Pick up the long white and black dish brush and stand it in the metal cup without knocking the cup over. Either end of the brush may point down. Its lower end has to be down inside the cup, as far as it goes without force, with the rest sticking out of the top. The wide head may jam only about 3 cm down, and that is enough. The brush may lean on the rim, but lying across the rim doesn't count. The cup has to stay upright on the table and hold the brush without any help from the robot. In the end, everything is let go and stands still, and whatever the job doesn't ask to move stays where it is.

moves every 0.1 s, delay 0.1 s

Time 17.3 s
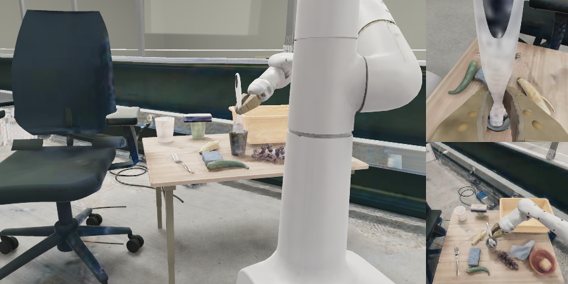C515 R524561576432557454556500417035e628484543

R499498500500500500534
R498497500500500501515
R499497500500500501505
R499498500
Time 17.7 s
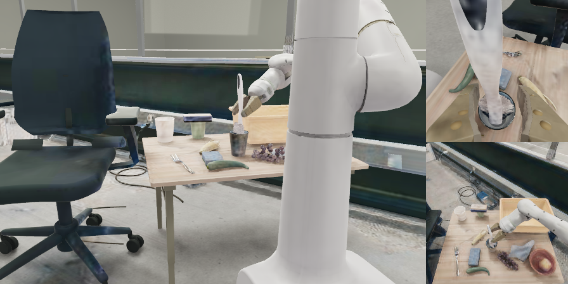C515 R524561575432556454556500417069e628485543

hold
hold
R506493505
R512488509
R522480515
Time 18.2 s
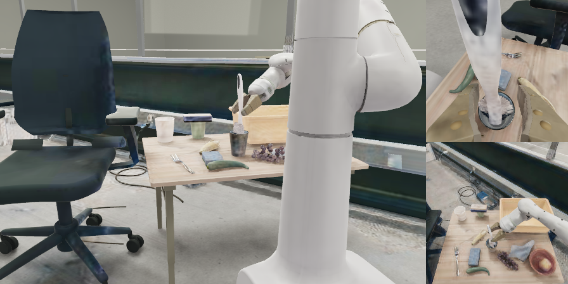C515 R525559577431556454556501417069e629484542

R529474519
R531471522
R531472522
R525478517
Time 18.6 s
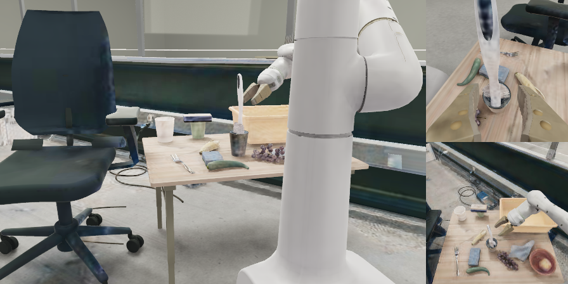C515 R537548584431556453557500418069e630481540

R519484513
R510492506
R504497503
hold
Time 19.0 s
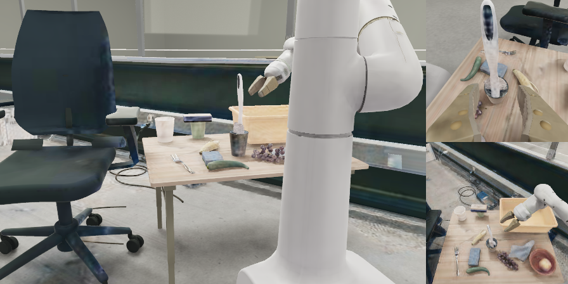C515 R541544587431556454556501417069e630480539

hold
hold
hold
hold
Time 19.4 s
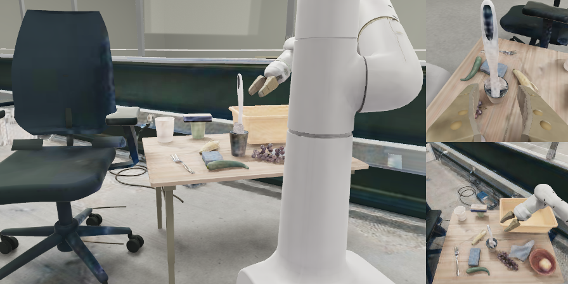C515 R541544588431556454556501417069e630480539

hold
hold
hold
hold
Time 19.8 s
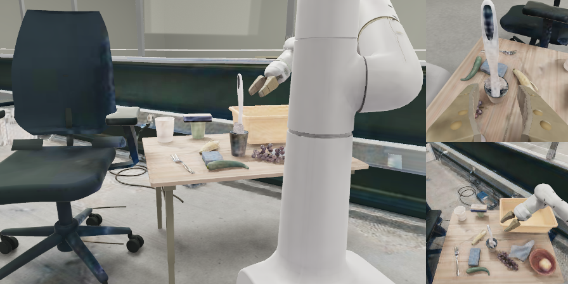C515 R542544588431556454556501417069e630480539

hold
hold
hold
hold
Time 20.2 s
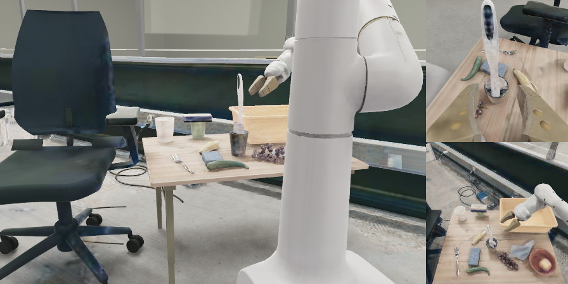C515 R542544588431556454556501417069e630480539

done
